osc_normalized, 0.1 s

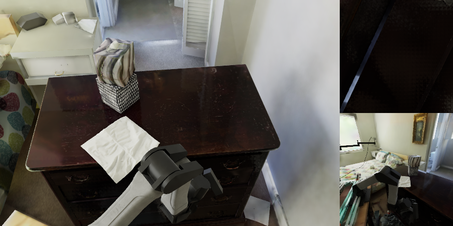R 429 -99 -100, 89 21 -41, -21 -61 -76, 60. Camera -102 -276 860, 62 26 -74, 39 -92 0

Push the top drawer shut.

[0.012, 0.007, 0.000, -0.006, -0.001, 0.001, -0.65]
